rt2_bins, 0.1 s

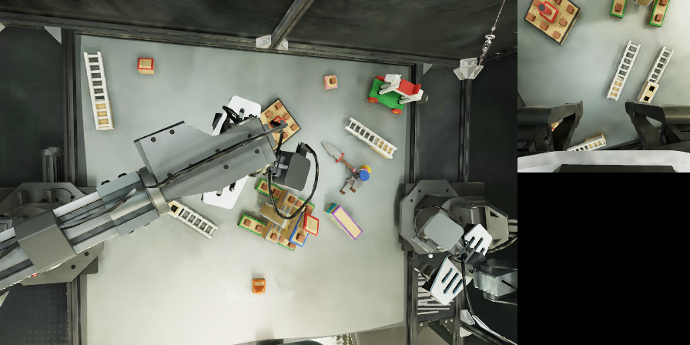R -34 -269 199, -1 2 -100, -74 68 2, 43. L 161 148 205, -2 2 -100, -97 26 2, 50. Camera 144 198 711, -3 -24 -97, 1 -97 24

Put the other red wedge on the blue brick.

0 128 128 128 128 128 128 47 142 143 118 130 128 162 21
